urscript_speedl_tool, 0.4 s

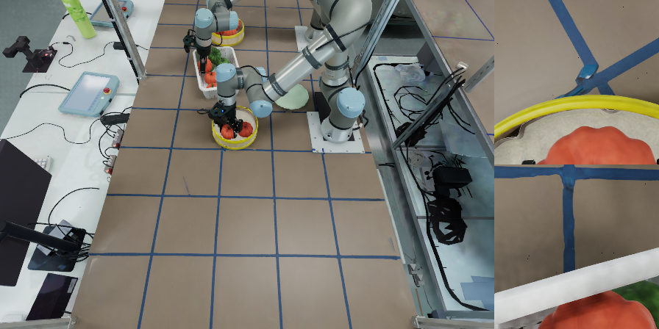R -209 947 1140, -14 97 19, 1 -19 98, 89. L -59 963 701, 0 97 -24, -87 12 48, 72. Camera 1017, 3 87 49, 100 -3 0

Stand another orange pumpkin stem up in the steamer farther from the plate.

speedl(in_tool([0.000, 0.001, 0.000, 0.00, 0.01, 0.00]), a=5) # right
rq_move(126) # right
speedl(in_tool([0.001, 0.001, 0.001, 0.00, 0.00, -0.01]), a=5) # left
rq_move(1) # left
